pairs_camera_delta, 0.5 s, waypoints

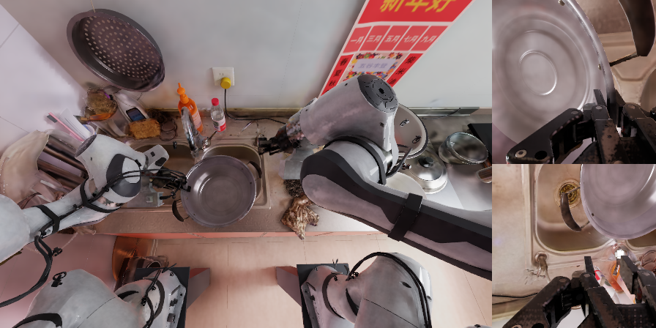R 64 -39 580, -38 19 91, -92 1 -39, 33. L -228 94 713, 42 41 81, -90 13 41, 12. Camera 825, 2 -42 -91

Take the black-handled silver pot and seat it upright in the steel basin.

R: position x=+50 y=+33 z=-11 rotation rx=-6.8 ry=-1.0 rz=+3.8 grip=+17 | L: position x=+64 y=-18 z=-33 rotation rx=-0.5 ry=+0.0 rz=+0.0 grip=-12
